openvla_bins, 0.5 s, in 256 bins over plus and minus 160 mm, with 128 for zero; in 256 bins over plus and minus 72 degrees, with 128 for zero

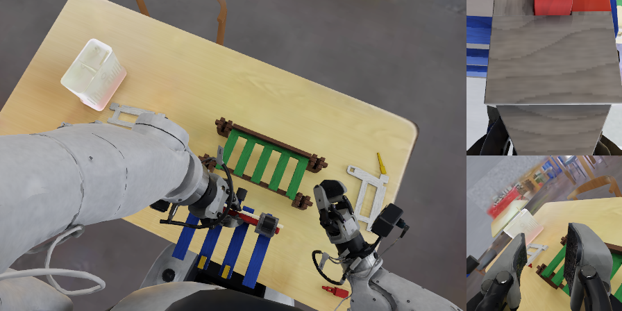R 186 64 676, -42 -91 6, 66 -26 70, 32. L 0 111 633, 45 44 78, 33 -89 31, 10. Camera 920, 0 -24 -97

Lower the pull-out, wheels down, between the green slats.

124 121 127 128 128 128 70 104 77 136 73 104 91 0
